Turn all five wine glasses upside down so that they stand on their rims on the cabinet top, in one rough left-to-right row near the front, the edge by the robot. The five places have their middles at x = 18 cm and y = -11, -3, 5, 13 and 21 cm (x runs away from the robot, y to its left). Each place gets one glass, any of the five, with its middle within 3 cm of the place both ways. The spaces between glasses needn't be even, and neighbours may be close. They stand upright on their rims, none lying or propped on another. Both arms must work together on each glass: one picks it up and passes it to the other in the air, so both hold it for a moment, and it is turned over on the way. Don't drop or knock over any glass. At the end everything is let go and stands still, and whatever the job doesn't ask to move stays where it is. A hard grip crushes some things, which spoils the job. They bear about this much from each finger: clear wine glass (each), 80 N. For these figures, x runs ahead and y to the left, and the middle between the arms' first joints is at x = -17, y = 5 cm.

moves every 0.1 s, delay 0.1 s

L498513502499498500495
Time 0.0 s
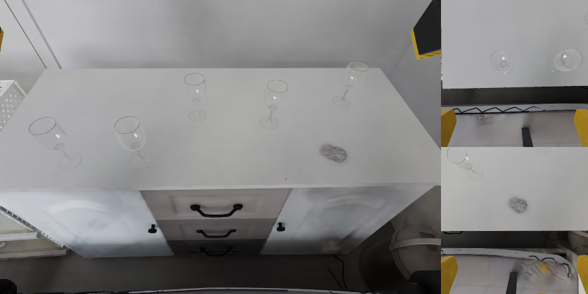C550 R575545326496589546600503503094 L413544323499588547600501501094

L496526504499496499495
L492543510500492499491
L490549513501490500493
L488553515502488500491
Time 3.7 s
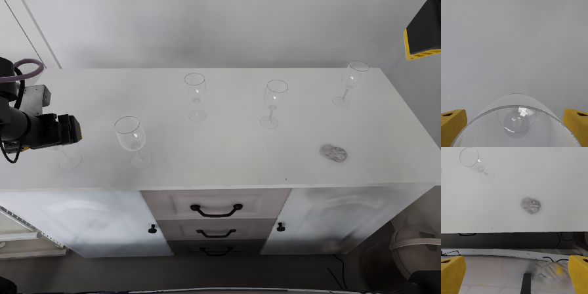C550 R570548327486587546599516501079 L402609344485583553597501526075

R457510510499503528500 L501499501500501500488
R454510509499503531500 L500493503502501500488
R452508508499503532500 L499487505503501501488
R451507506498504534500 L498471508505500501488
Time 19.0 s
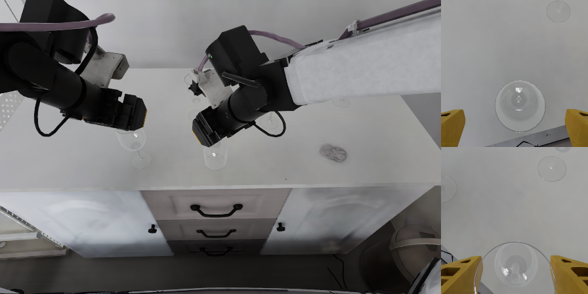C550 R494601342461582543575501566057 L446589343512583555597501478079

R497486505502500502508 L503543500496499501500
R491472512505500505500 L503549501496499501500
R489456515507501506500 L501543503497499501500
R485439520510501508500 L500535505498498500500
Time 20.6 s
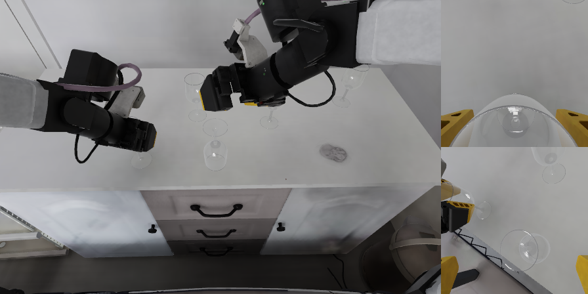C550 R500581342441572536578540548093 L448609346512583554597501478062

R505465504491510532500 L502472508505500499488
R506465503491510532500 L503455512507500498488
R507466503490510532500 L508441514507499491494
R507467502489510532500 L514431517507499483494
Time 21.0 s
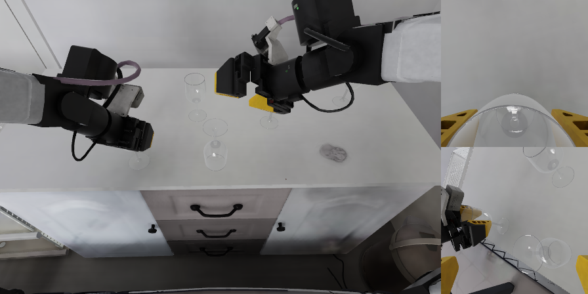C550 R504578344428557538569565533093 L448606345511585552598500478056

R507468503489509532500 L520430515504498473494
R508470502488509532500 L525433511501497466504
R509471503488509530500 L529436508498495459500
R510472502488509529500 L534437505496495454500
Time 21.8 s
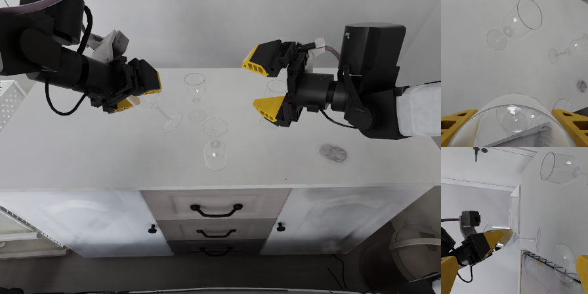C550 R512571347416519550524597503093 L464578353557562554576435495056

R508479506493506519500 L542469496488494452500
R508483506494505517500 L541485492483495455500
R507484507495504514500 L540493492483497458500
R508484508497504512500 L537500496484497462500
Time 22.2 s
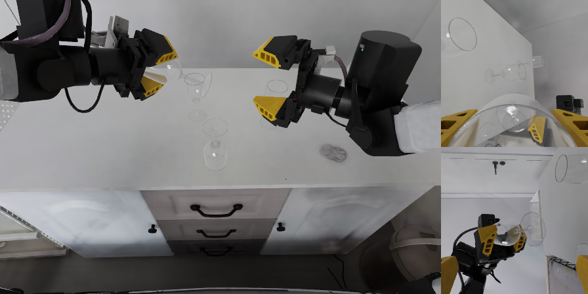C550 R514568347416509553509600498093 L475569356573533560543410498056

R506482508500503509500 L532504497486498468500
R505482507503503507500 L529503498489499473500
R504484507504502504500 L521495498494499480500
R504486507503502503500 L514490498499499486500
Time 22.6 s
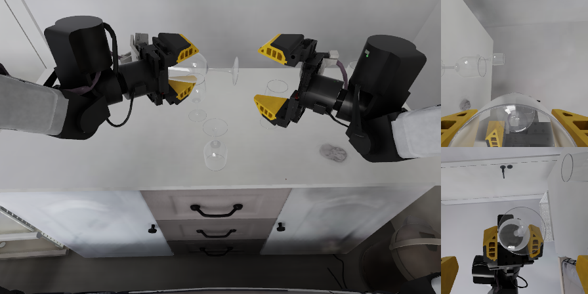C550 R515567347416504555501600495093 L487568355580510559511401502056

R503486507504502502500 L506492499500499492500
R503486507504502502500 L502496500499499496500
R503486507504501502500
R503487506504501502500
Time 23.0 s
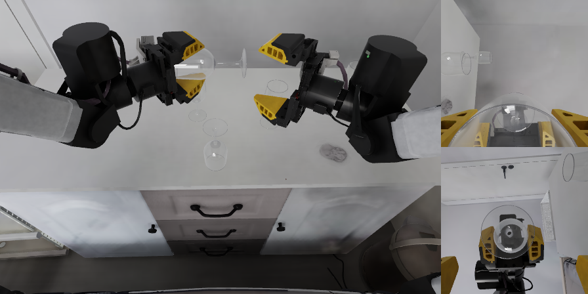C550 R515566347417503555500600495093 L490566355580503560502400503056

R501488505504501501500
R500489504503500501500 L500498499
R499490504
R500492503 L500498499
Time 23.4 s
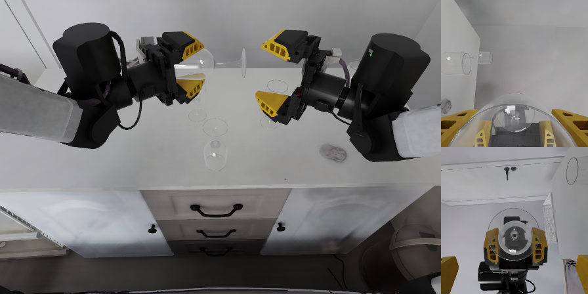C550 R515565348417502556499600496093 L490567355580503560501400504056

R500496501
L500498499
L500498499
L500498499
L500498499
L500498500
L500498500
L500498500
L500498500
L500498500
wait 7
R492502508
R485504515
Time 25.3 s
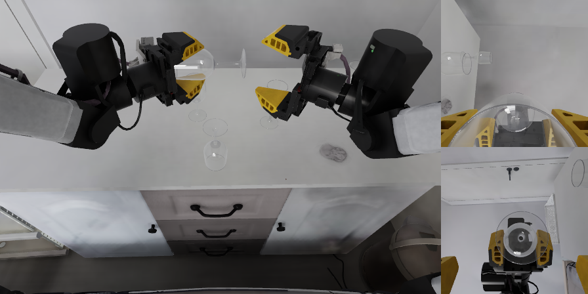C550 R515563349417500556499600498093 L490567355580503560501400504056

R478506520499500499500
R473508518
R476506513
R482507509499500499500
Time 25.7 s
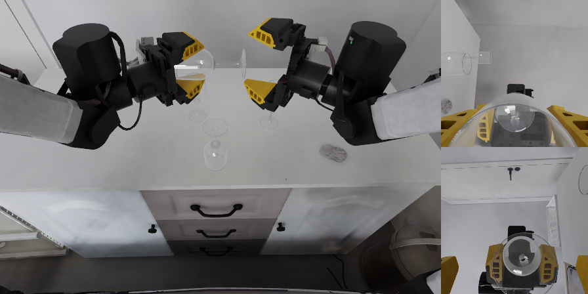C550 R509563355417500555499600499093 L490567355580503560501400503056

R489508504499500499494
R492507502499500499494
R494505500499500499488
R494504500500500499488
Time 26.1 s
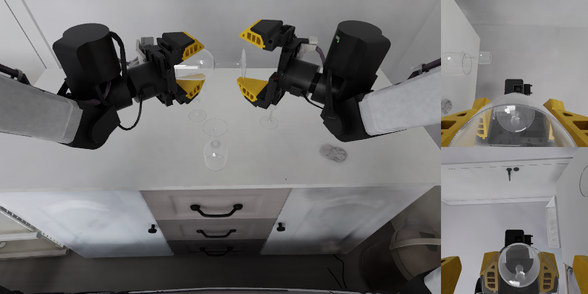C550 R507564357417500555499600498083 L490567355580503560501400503056

R494504499499500499488
R494504499499500499488
R496504500499500499488
R498504501500500499488
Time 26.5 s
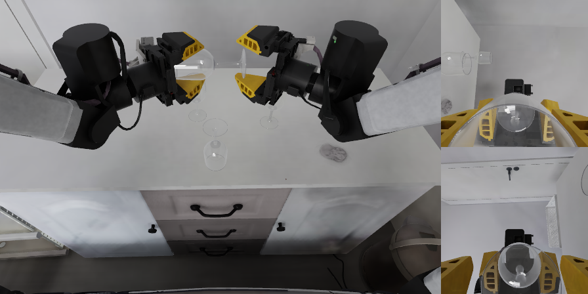C550 R505564357417500555499600498064 L490567355580503560501400503056

R499503500500500499488
R499501499500500499488
R499500499500500500488
R500499499501499500490
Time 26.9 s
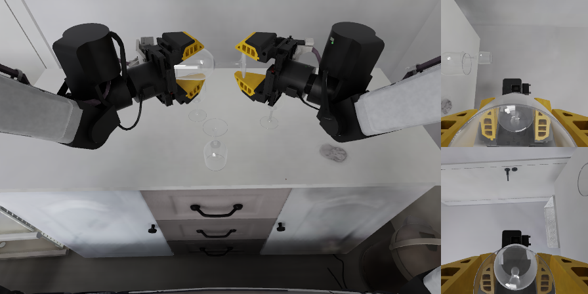C550 R505565357417501555500600497052 L490567355580503560501400503056

R500499499500500500494
R500499499500500500494 L499499499501500500532
R500499499501499500494 L497499498501500500532
R501498499501499500504 L485500492500501501517
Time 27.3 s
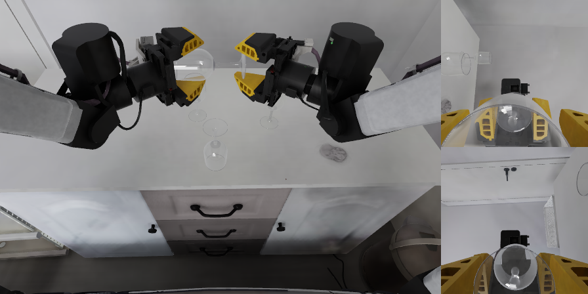C550 R505565357417502555500600497052 L490566355580502560501400503078

R502498499 L475503487
R506498500 L457507480498502501500
R510499500 L447511476497503501500
R517489498509498495500 L449509478501504504500
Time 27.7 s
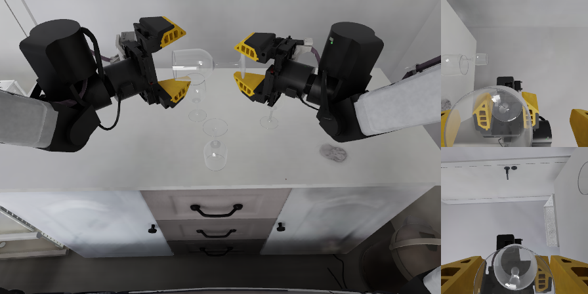C550 R505565357416501555500600498052 L480563352579500561500400500087

R526478497517495490500 L457506481505505508500
R533469497527493481500 L468507489508505514494
R536459498536490475500 L475510495509505518494
R537462500540488468500 L483511504511505522493
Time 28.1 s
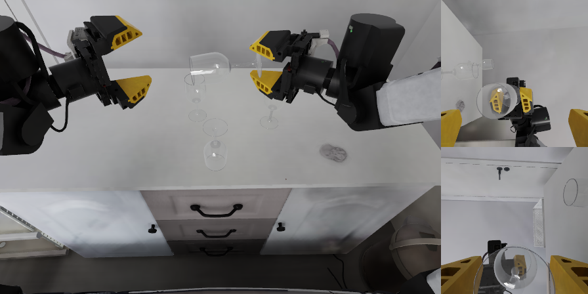C550 R514565358416509554513599505052 L464562349579504562508400495083

R537470502541487463500 L487505513514504525500
R534487500536486461500 L493506519513503527500
R531497499533486460500 L496510523512502529500
R524509492526485460500 L500518528509501531500
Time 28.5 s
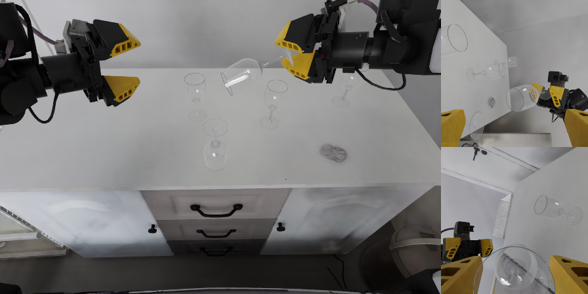C550 R526563359417530547546585525052 L460565352578520559531405491079

R520519489521485460500 L503527532506500533500
R511528485516486460500 L508534533503501534500
R505533483513487461500 L509535534503500535500
R493534483513488462500 L510533535503500536500
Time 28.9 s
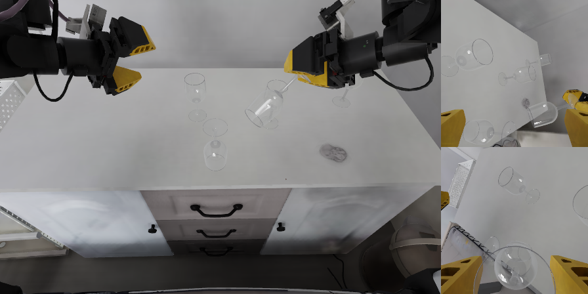C550 R532572352428557540569559542052 L462569359570542557558419488079

R487532484514489464500 L511534535503500536500
R483535483512491467500 L512534535503500536500
R482539483510493469500 L511535534502499535500
R482540486508495473500 L511535533501499534500
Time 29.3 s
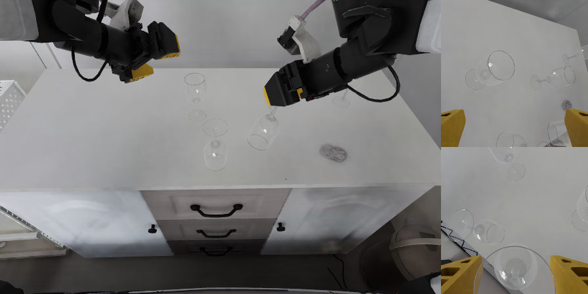C550 R523583347446575539577525559052 L469575369554562556581444484079

R483539488507496477500 L510534532501499534500
R489538492504499485500 L509532529501499531500
R494539492499501491500 L508531526501499529500
R499536493497502494500 L506529522500499526500
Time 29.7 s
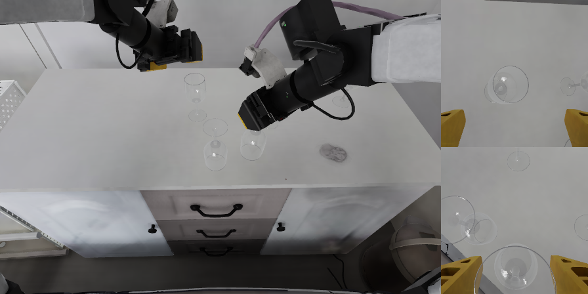C550 R515591344458579544574503567052 L475580377535575557594471480079

R498529494497502497500 L505528519499498524500
R498523495497502499500 L504527515498498520500
R499521494497502499500 L503527512498499518500
R501518493496503499500 L500526506497499514500
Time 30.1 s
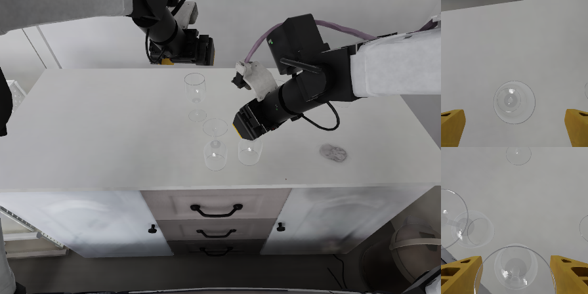C550 R513597345460580545574499567052 L479583383520579557597491479079

R502516492496503499500 L498525501496499511500
R503514493496503500500 L497522500495499508500
R504513493496502500500 L498521501496499506500
R504513492496502500500 L499521501496499505500
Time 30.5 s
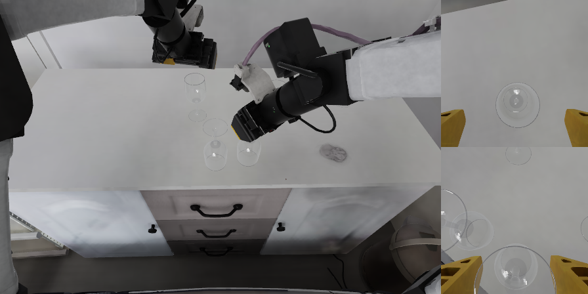C550 R512598345460580545574499567052 L479584383514581557598498478079

R504513493496502500500 L499522500496499504500
R503510494496502500500 L499522500496499504500
R501505497 L499519499496499503500
R501505498 L499512499498499502500
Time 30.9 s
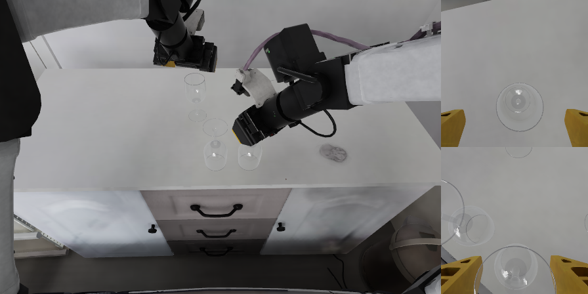C550 R513600344461581544575500566052 L479587384512582555598500479079

R501505497 L500504500
R501505497
R501505497
R501504498
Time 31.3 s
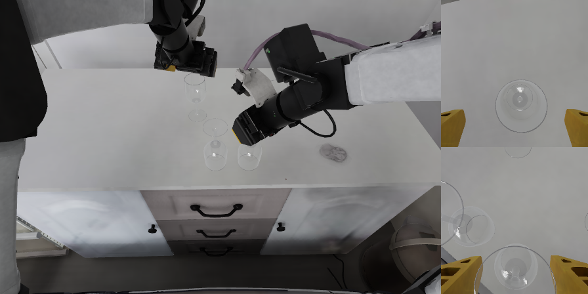C550 R513600344461581544576501565052 L479589383510583555598502479079

R501504498
R501504498
R501504498
R501504498
R501504498
R501504498
R500500499499500500514 L501514500498500500500
R499496500500500500514 L503527501
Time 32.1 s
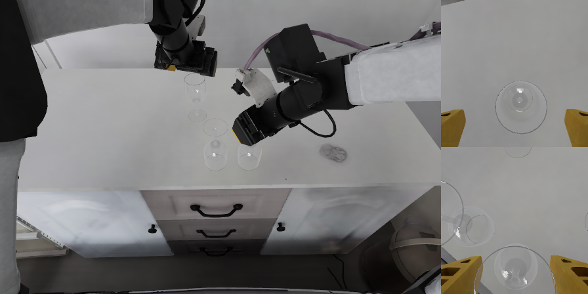C550 R513600343461581544576501565055 L479589384511583555598502479079

R498487503502500501508 L503544502496500501500
R496472509506499503500 L503558500494500502500
R493455512508499504500 L502555501495500502500
R491438518511499505500 L501545501497500501500
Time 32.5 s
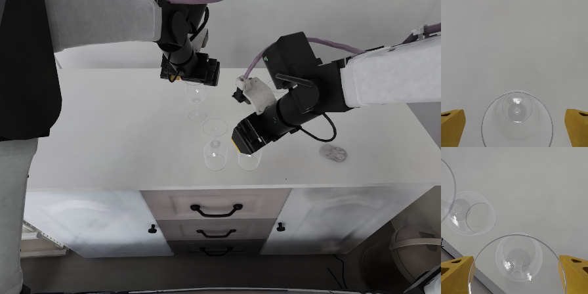C550 R515604340464585538576503565065 L481599386511583555598501479079

R490428520512500508510 L500527501
R491426518511501511510 L499516500
R494434512507503513514 L499510499
R496439511504504516510 L499507500499500500500
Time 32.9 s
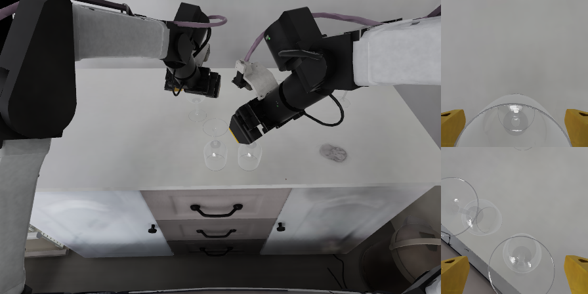C550 R514594341462584537576506565077 L481607387511583555598501479079

R498443511502506519514 L499506500
R497443510502506521509 L499506499
R496444509501507523500 L499507498499500500494
R496445509501507525500 L499507498499500500494
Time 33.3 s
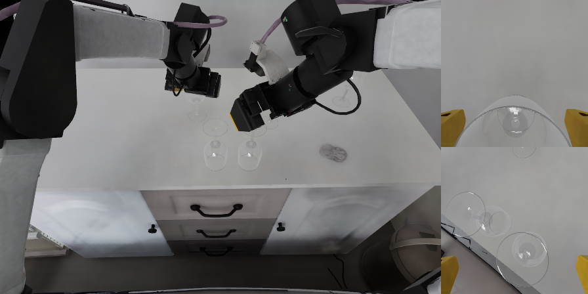C550 R515588341453582534579521557093 L482607388511583555598501479077

R497446509500508527500 L498507498498500501488
R497448509500508528500 L499505498498500501488
R497451507499509529500 L500498500500500500488
R499457503497509529500 L501489502501500499488
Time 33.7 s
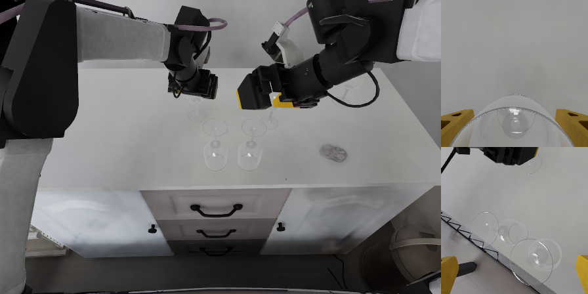C550 R516580344437570535577546544093 L481609387510583555598502479060

R501464499494509530500 L502473505503500498488
R501467499492509530500 L503457508505500498488
R501467498491509530500 L504447500503499491494
R502467498491510530500 L505438494502498484494
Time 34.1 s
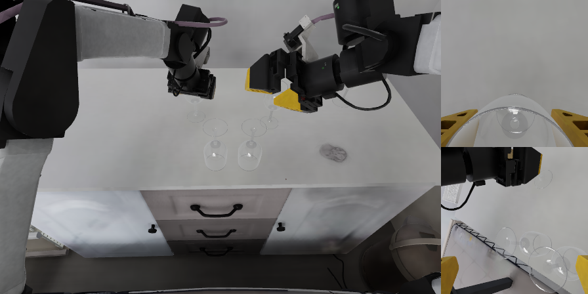C550 R517577345426556537567568531093 L481607386509585552598502479056

R503467498491510529500 L507432483500497473494
R504469498490510529500 L510423479501496464504
R504471499490509528500 L508424474500494458500
R504473499490509527500 L508432470497493455500
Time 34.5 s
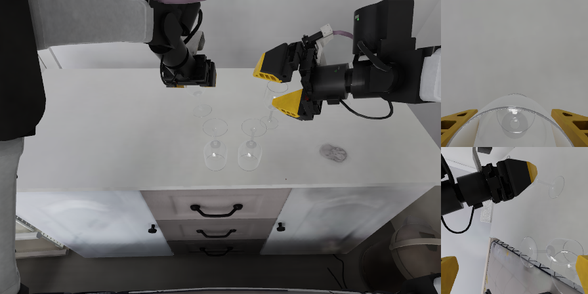C550 R519574347418537543547587515093 L483596381526582551597480484056

R505474499490509525500 L510441464494494453500
R505475500490509524500 L512445461493494452500
R506476502491508522500 L513448460492495452500
R506478503492508520500 L513450459491495452500
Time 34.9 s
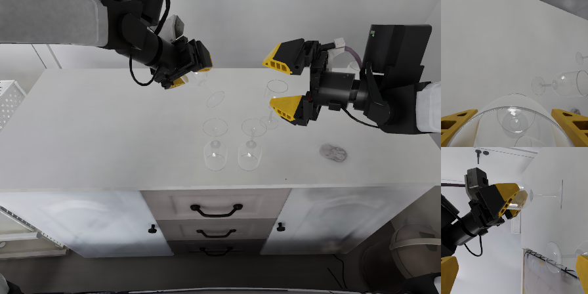C550 R520571347415520549524597504093 L485584372553566553580440494056

R506481504494507517500 L513456463490495453500
R505484505495506515500 L512464465488495455500
R506484506497506512500 L512472470488495459500
R506484506499506510500 L513478474489495462500
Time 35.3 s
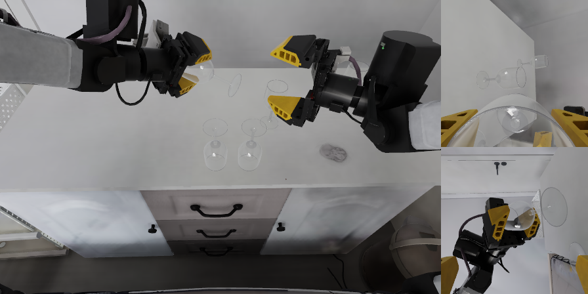C550 R521568347415508552507600496093 L489575363573537557544410501056

R506483506502505506500 L515479478492497467500
R505482506504505504500 L519480480495499471500
R505482506506504502500 L516480485498500479500
R505483506506504501500 L512484489500500486500
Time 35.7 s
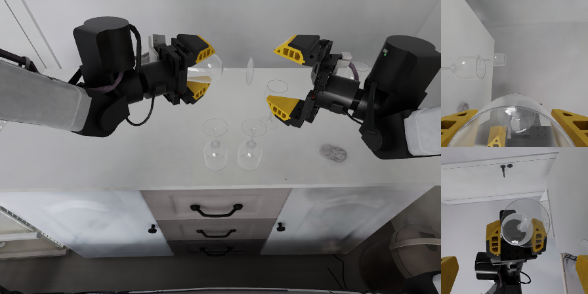C550 R521567347415504553500600492093 L495569357580511559511401503056

R504485506506504500500 L505490495500499492500
R504485506507504500500 L502492498501499496500
R504485506507504500500 L500494500
R504485505507503500500 L500494499
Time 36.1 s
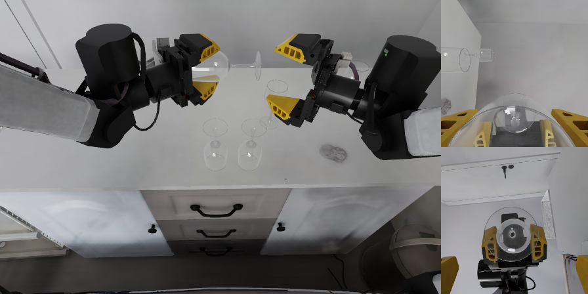C550 R521566348416503554499600493093 L497568355580505560503400504056

R504487504505503500500 L500494499
R503488503505502500500 L500494499
R502488502505501500500 L500494499
R501489501504500500500 L500495499
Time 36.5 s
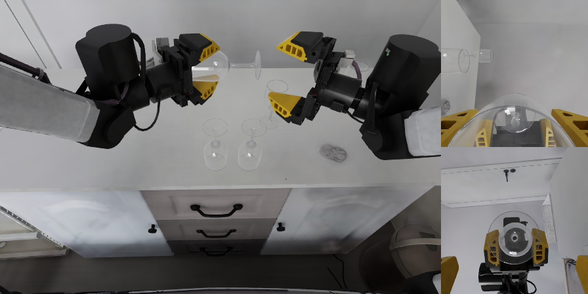C550 R522566349417502556499600494093 L497567355580504560502400503056

R500490501503500499500 L500496499
R499492501 L500496499
R499494502 L500496499
R499496502 L500496499
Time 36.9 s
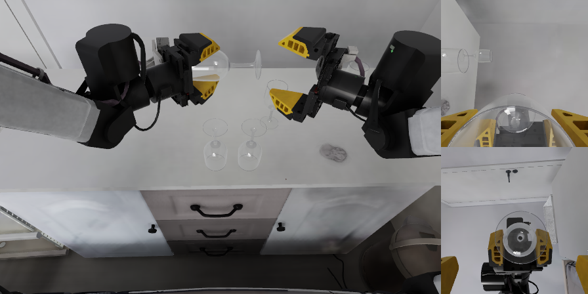C550 R522564349417501556499600496093 L497567355580504560502400503056

L500496499
L500497499
L500497499
L500497499
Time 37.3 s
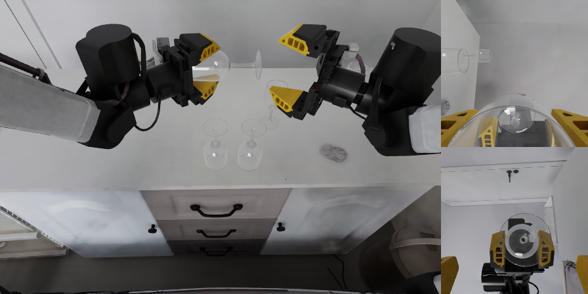C550 R522563349417501556499600497093 L497567355580504560502400503056

L499496500
L499497500
L500497500
L500498500
hold
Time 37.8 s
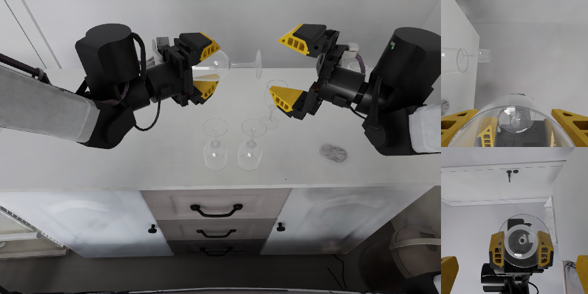C550 R522563349417501556499600497093 L497567355580503560502400503056

hold
R493503506
R485506513499500501500
R478509518
R474514519497499501500
R478512515
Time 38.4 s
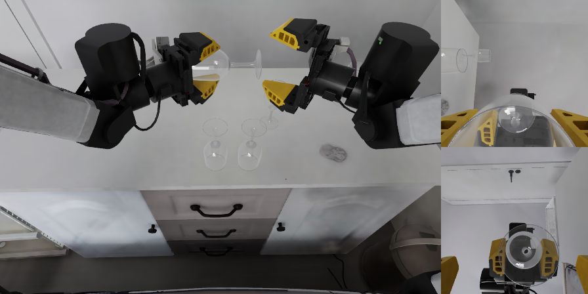C550 R518562353417500556499600500093 L497567355580503560502400503056

R483510511
R489509506497500501494
R493509504497500501494
R495509502497500501488
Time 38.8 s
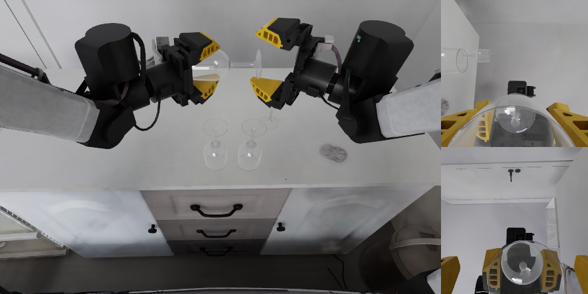C550 R513563356417499556499600500087 L497567355580503560502400503056

R495509502497500501488
R495509501497499500488
R496510502497499500488
R496510501497499500488
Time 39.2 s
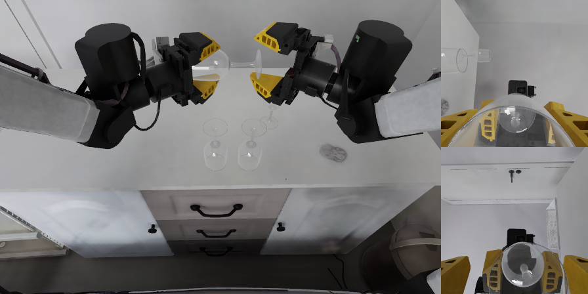C550 R513563356417499556499600501070 L497567355580503560502400503056

R496508500497499500488
R497504500498499501488
R499502500499500501488
R500502500499500500488
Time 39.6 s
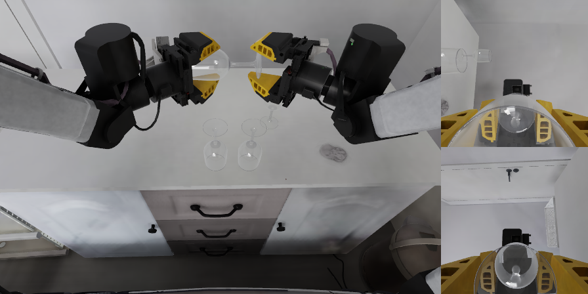C550 R512565356417500555499600499053 L497567355580503560502400502056

R500501500499500500490
R500501500499500500494
R500501500499500500494 L498500499499500500532
R500501500499500500494 L496500498499500500532
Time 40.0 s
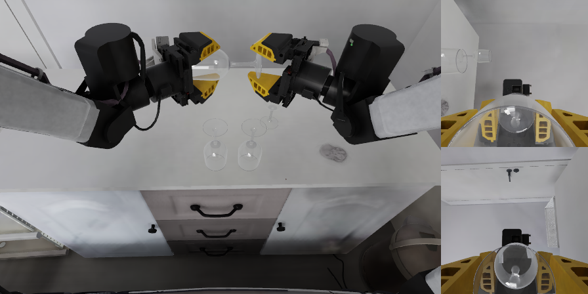C550 R512565356417500555499600498052 L497566355580503560502400502063

R501500500500500500504 L485500493499501500518
R502499500 L474504487
R505499499 L457507481498502500500
R509499499 L447508477498503500500
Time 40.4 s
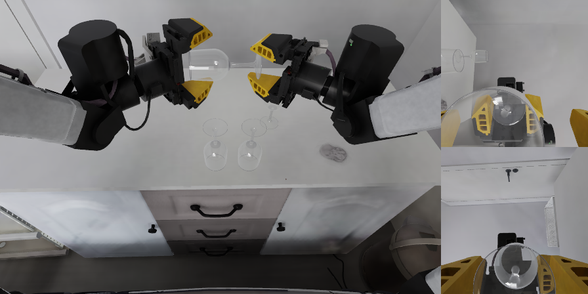C550 R512565356417501555499600497052 L492564353579501561501400500087

R520486499510497494500 L450509478497504501500
R529472498520495489500 L458510479496505501500
R537460499530493482500 L471512483496505500500
R538451498536490476500 L480515487495504500500
